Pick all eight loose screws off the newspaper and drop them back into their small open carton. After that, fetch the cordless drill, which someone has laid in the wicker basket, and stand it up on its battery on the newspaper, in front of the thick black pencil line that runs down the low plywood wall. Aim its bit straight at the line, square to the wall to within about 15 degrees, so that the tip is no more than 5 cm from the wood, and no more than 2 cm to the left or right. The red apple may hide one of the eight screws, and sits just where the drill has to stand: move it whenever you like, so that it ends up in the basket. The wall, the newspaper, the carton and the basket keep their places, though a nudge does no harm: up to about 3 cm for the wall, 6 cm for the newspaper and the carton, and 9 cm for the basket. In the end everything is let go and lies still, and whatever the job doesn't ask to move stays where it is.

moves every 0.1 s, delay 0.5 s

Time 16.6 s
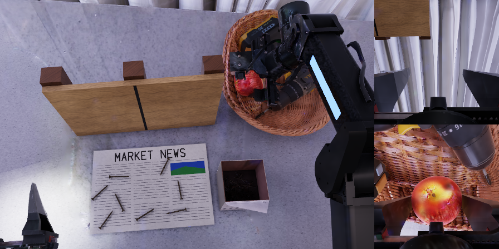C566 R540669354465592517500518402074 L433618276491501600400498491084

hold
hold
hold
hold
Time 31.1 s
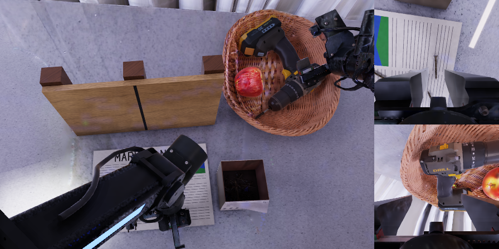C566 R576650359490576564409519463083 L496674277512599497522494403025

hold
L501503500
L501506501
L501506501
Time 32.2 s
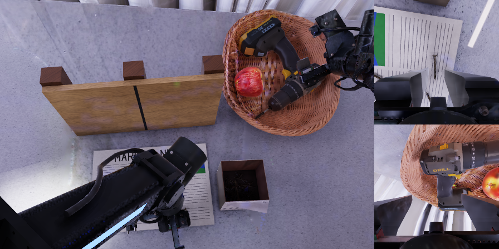C566 R576650359490576564409519463083 L496676277512599495522493403025

L501507501
L501506501501500500474
L500500500500500500474
L500500500500500500488
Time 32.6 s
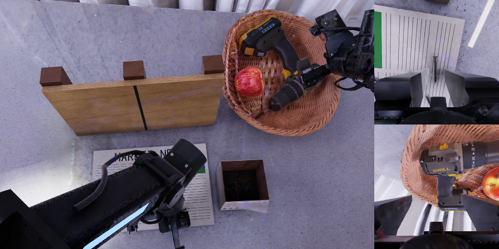C566 R576650359490576564409519463083 L496678276512599495522493403025

L499501499500500501495
L499501502501500501495
L499501502501500501495
L501491503501501500495
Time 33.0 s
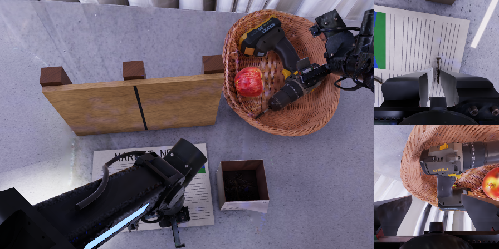C566 R576650359490576564409519463083 L496679278512599498523495403005

L502482503501502500495
L508468508504515500495
L513460510506527501495
L519460511508536501495
L521464510508540502495
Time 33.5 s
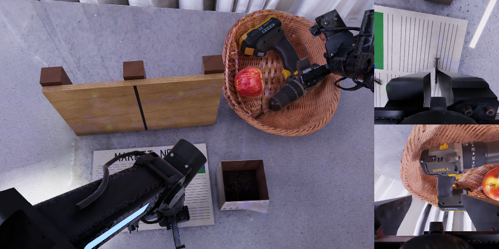C566 R576650359490576564409519463083 L496679277512599497523494403005

L523470510508542502495
L524474510508542503495
L527479509508542503495
L530481510508542503495
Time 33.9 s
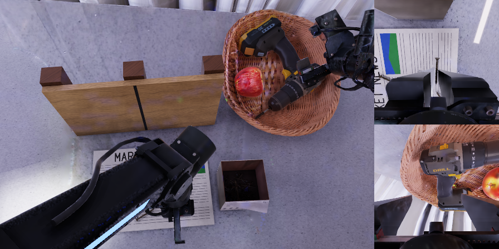C566 R576650359490576564409519463083 L500666280512599499502499400005

L532487510509542503495
L533491511509542503495
L531502510508539504495
L529509509508535503495
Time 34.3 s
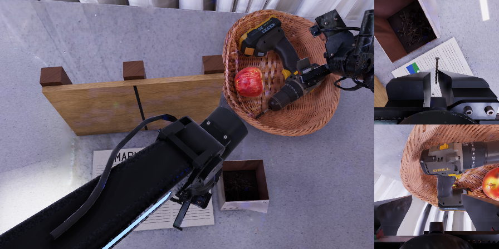C566 R576650359490576564409519463083 L510655284512599502453508412005

L519516507506523502495
L511518506504512501495
L506511507504505500521
L504505506503502500521
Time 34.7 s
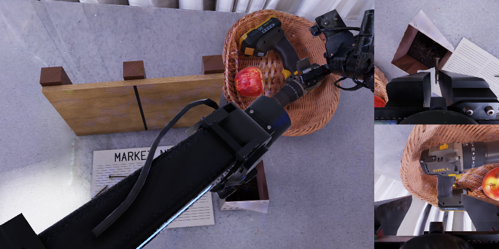C566 R576650359490576564409519463083 L523650287512599504416513447005

L503502505503502500515
L503501505
L503500505
L503501504
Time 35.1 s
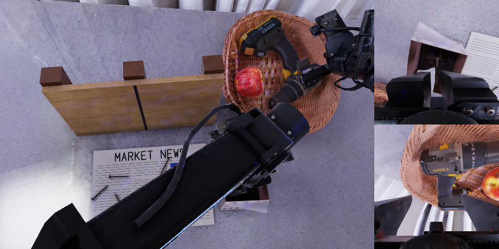C566 R576650359490576564409519463083 L529656288511599505405512471010

L503500504
L502500503
hold
hold
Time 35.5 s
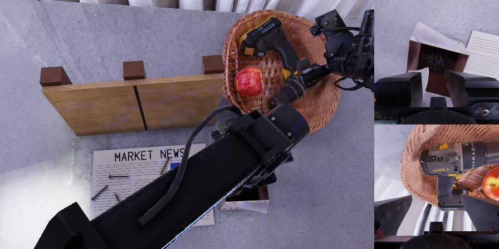C566 R576650359490576564409519463083 L530657289511599506405512472025

hold
L496493501
L491485502
L472482509503509501500
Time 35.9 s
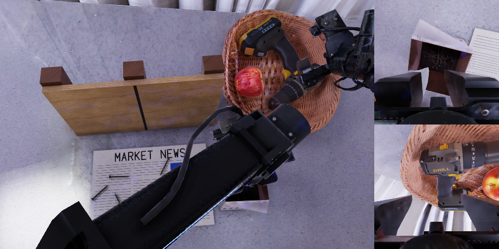C566 R576650359490576564409519463083 L530657289511599507405512473025

L457483515506518502500
L448500519508525504500
L448514519510529505500
L453530517510531506500
L458537518510531506500
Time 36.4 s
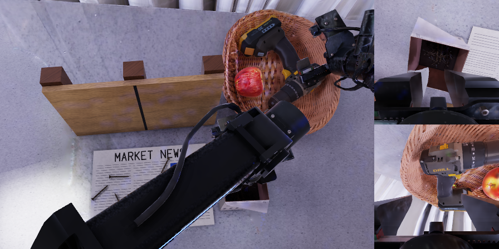C566 R576650359490576564409519463083 L527653290511599508404513477025

L467539516509526504500
L474537514507521503500
L484527510505513501500
L489519506503507500500
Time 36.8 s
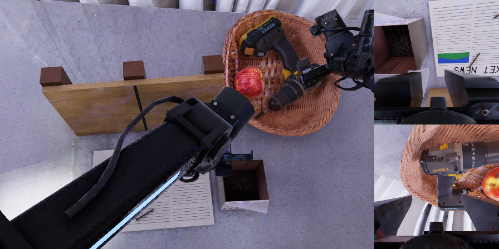C566 R576650359490576564409519463083 L508655296509599513400508505025

L496508503502503499500
L500503502
hold
hold
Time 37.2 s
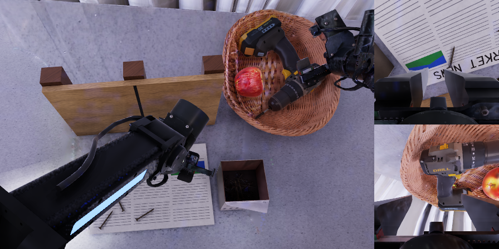C566 R576650359490576564409519463083 L494672301507598519407500536025

hold
hold
hold
hold
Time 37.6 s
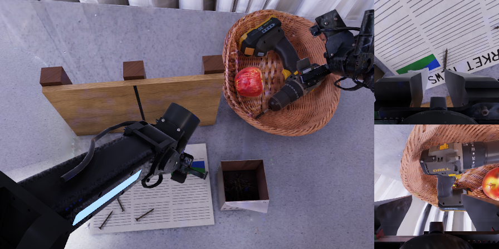C566 R576650359490576564409519463083 L493673302508597521408499538025

hold
hold
hold
hold
L497501500
